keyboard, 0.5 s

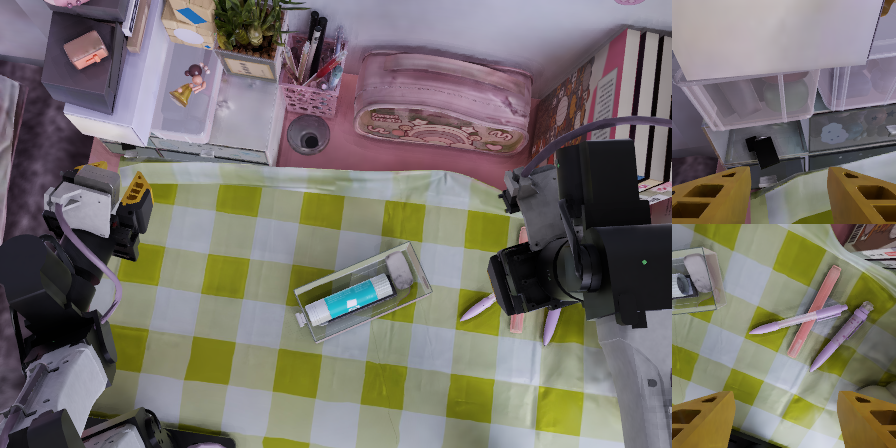R 207 757 124, -5 99 14, 96 0 30, 51. L -259 849 253, 23 27 93, 96 7 -26, 39. Camera 955, 0 97 22, 100 0 0

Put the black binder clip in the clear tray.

R> z2 L> a9 f11 k1 q2 l1
